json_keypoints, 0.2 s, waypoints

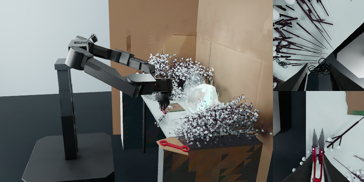R 527 -182 72, -2 17 -99, 99 12 0, 19. L 506 201 74, -3 1 -100, -73 -69 2, 39. Camera 138 -1757 787, 13 93 -34, 99 -13 0
{"right": {"points": [529.7, -202.7, 190.3, 507.9, -184.6, 72.1, 546.2, -180.0, 72.1]}, "left": {"points": [509.7, 200.1, 194.3, 484.4, 180.5, 74.9, 527.5, 221.1, 73.8]}}

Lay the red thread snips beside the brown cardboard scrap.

{"right": {"points": [526.6, -165.3, 191.8, 506.1, -148.1, 73.6, 539.8, -142.0, 73.6]}, "left": {"points": [518.2, 100.5, 192.0, 495.1, 85.5, 72.1, 534.1, 123.1, 72.1]}}
